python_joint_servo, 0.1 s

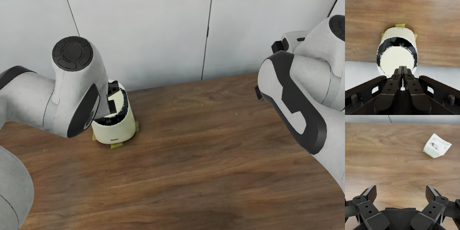R joints 20 -16 -40 -133 -1 128 -66, 483 -410 230, 18 10 -98, 6 -99 -9, 85. L joints -18 -7 -4 -126 10 135 102, 542 57 250, 30 2 -95, -8 100 0, 1. Camera 26 -50 1073, 46 -8 -88, -17 -98 0
right.servo_j([0.355, -0.278, -0.703, -2.316, -0.025, 2.241, -1.158])
right.gripper.move(0.085)
left.servo_j([-0.311, -0.115, -0.073, -2.203, 0.174, 2.363, 1.786])
left.gripper.move(0.001)

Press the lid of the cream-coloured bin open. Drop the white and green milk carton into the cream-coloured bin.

right.servo_j([0.441, -0.118, -0.853, -2.207, 0.157, 2.242, -1.601])
left.servo_j([-0.317, -0.031, -0.074, -2.183, 0.196, 2.430, 1.795])
left.gripper.move(0.000)
